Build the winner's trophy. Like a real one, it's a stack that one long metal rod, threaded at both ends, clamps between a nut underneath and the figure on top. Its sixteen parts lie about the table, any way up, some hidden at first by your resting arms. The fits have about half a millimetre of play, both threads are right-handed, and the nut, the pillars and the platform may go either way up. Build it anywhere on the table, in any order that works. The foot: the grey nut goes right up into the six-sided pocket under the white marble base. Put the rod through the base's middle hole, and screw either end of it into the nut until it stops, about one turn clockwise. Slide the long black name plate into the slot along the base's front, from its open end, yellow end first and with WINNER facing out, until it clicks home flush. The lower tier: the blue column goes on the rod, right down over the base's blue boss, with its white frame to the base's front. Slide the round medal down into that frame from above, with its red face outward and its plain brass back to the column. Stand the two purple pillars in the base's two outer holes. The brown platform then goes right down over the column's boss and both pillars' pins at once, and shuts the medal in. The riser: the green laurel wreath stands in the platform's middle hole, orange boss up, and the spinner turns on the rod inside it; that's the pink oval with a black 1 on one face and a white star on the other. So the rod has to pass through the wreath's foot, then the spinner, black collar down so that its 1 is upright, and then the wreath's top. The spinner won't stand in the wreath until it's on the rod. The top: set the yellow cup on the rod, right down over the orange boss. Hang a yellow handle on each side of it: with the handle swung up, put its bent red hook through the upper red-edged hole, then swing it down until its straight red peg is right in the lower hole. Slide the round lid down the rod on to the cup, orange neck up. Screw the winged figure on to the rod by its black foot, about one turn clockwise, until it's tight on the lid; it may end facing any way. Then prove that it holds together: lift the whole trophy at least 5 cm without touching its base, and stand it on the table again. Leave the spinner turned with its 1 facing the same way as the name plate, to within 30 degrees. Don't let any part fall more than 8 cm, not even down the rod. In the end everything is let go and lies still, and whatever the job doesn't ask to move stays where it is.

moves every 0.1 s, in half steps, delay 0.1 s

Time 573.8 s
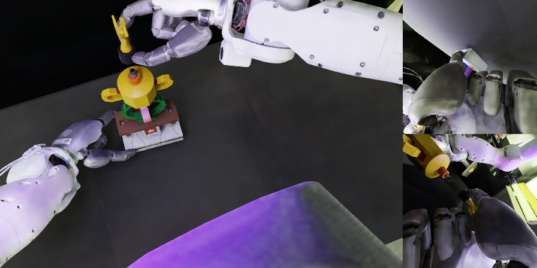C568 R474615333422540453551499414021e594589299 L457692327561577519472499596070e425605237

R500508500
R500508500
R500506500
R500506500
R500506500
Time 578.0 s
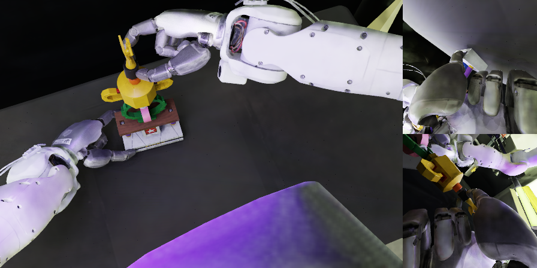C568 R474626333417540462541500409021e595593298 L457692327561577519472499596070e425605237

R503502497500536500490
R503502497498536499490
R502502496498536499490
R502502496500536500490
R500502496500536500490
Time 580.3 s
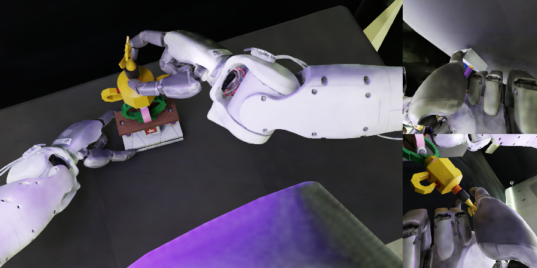C568 R474627331409540488513500401037e597593297 L457692327561577519472499596070e425605237

R499500502500468500500
R499500502500468500500
R497500501500466500500
R497500501499466502500
R496500500499466502500
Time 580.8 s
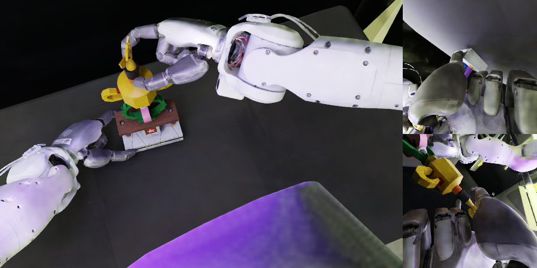C568 R473627332419540458546500411037e593594298 L457692327561577519472499596070e425605237

R496500498500466500500
R496498498500466500500
R496500500500470500500
R496500500500474500500
R498500499500486500461
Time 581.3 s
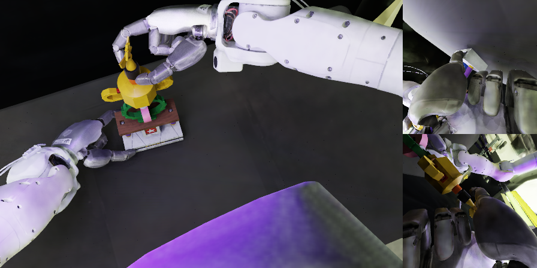C568 R473627332432540439567500426037e586594300 L457692327561577519472499596070e425605237

R499500497500496500461
R501500498500500500480
R500500500500500500481
R499500502501500498481
R500500500500512500490
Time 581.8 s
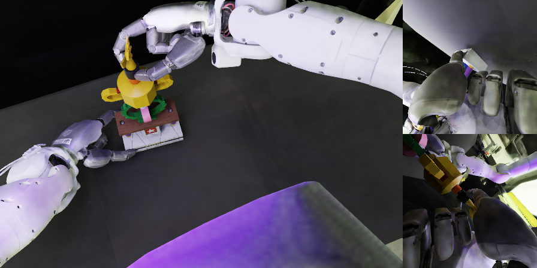C568 R472627332433540438568500427022e585594300 L457692327561577519472499596070e425605237

R501500498500522500490
R502500501498532499490
R502500501498538499490
R502500501500538500490
R502500501500538500490
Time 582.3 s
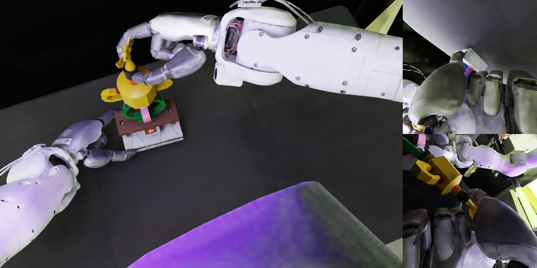C568 R472627332418541460544499410022e593594299 L457692327561577519472499596070e425605237

R502500501500538500490
R500500500500538500490
R500500500499538502490
R501500498499538502490
R501502498500532500490
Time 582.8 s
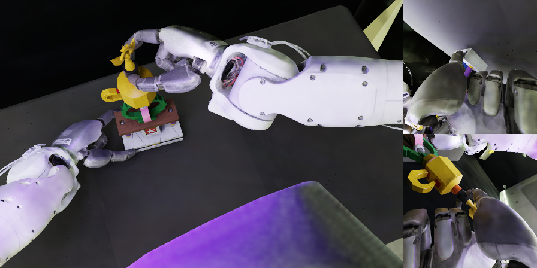C568 R472627332408540494507500400022e596594298 L457692327561577519472499596070e425605237

R498502499500526500490
R500500500500514500490
hold
hold
hold
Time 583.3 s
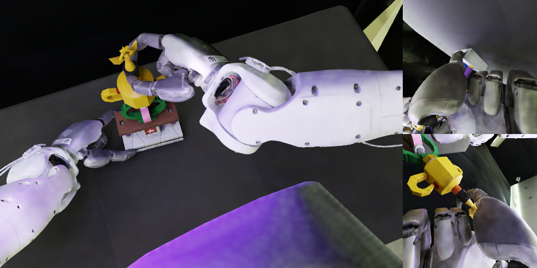C568 R472627331408540502498500400022e594593298 L457692327561577519472499596070e425605237

hold
R500500500500502500520
R500500500500500500520
R500500500500500500518
hold
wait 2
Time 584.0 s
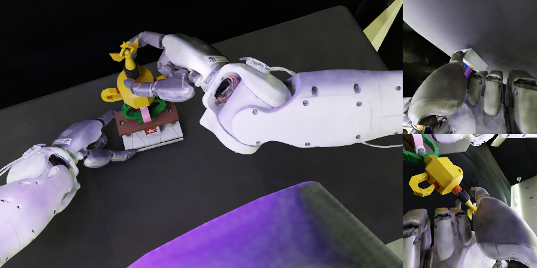C568 R472627332408540502497499400037e595594298 L457692327561577519472499596070e425605237

hold
R498500499500488500500
R498500499500476500500
R502502501498470499500
R502500501500464500500
R501500503500462500500
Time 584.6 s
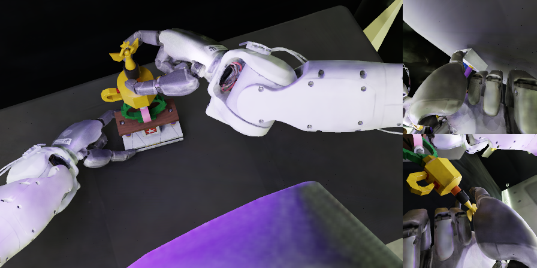C568 R472627331410540481520500402037e595594298 L457692327561577519472499596070e425605237

R501502503500464500500
R502500501500464500500
R502498501500462500500
R500498500500462500500
R498500499500462500500
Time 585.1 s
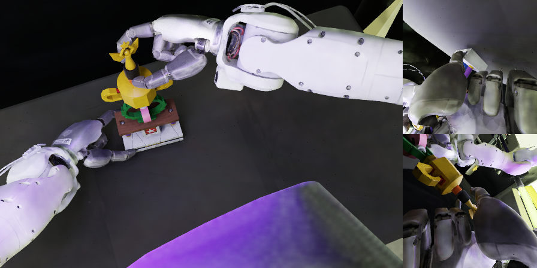C568 R473627332424540449556500417037e590594299 L457692327561577519472499596070e425605237

R498500499500466500500
R498500499500472500500
R500500500500484500461
R498500499498496499461
R500500500498500499481
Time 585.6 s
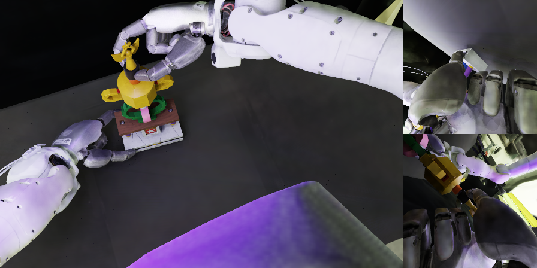C568 R472627332433540437568500427022e584594300 L457692327561577519472499596070e425605237

R500500500500500500481
R500500500500500500481
R501500498500512500490
R501500498500524500490
R502500501500532500490
R502500501500536500490
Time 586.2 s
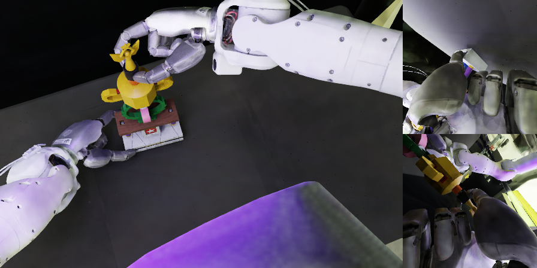C568 R472627332423540451553500415022e590594299 L457692327561577519472499596070e425605237

R502500501500538500490
R502500501500538500490
R502500501500538500490
R502500501500538500490
R501500498499538502490
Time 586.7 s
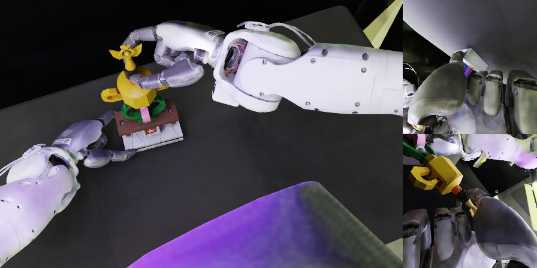C568 R472627332410540482520500402022e595594298 L457692327561577519472499596070e425605237

R501500498499538502490
R500500500500532500490
R498500499500526500490
R499500497500514500490
hold
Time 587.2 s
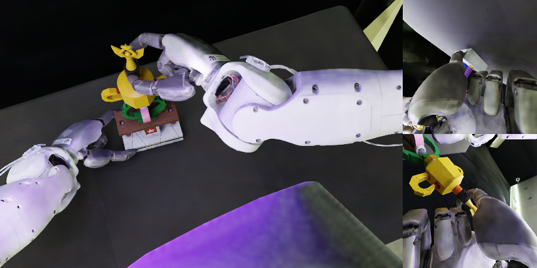C568 R472627331408540502498500400022e594594298 L457692327561577519472499596070e425605237

hold
hold
R499500502500500500521
R500500500500500500521
R500500500500500500518
hold
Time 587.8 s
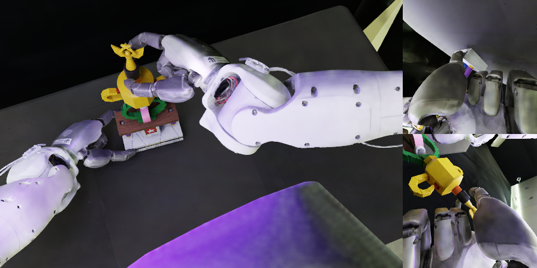C568 R472627331408540502498500400037e594594298 L457692327561577519472499596070e425605237

hold
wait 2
R500500500500488500500
R498500499500478500500
R502502501498470499500
R502500501500464500500
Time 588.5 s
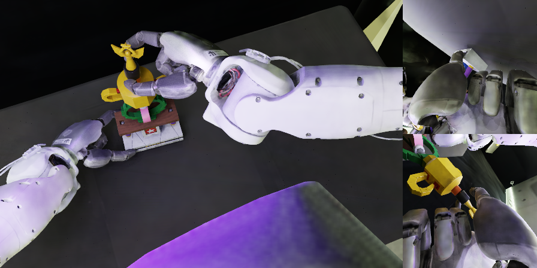C568 R472627331410540485516500401037e595594298 L457692327561577519472499596070e425605237

R502500501500462500500
R502502501500462500500
R500500500500462500500
R500498500500462500500
R500498500500462500500
